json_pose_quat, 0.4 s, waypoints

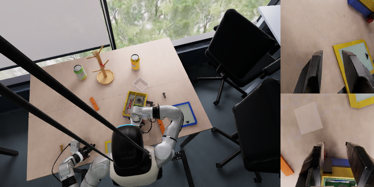R 196 -30 80, -15 3 -99, 24 97 -1, 30. L 124 232 63, 62 -57 -54, -23 -79 57, 26. Camera -87 -39 1041, 46 -3 -89, -11 -99 -2
{"right": {"position": [0.196, -0.030, 0.080], "rotation": [0.079, -0.122, -0.989, -0.006], "gripper": 0.030}, "left": {"position": [0.124, 0.232, 0.063], "rotation": [0.327, 0.877, 0.000, 0.353], "gripper": 0.026}}

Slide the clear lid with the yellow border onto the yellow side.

{"right": {"position": [0.272, -0.108, 0.105], "rotation": [-0.020, -0.069, -0.997, 0.006], "gripper": 0.029}, "left": {"position": [0.021, 0.176, 0.040], "rotation": [0.550, 0.782, 0.166, 0.243]}}
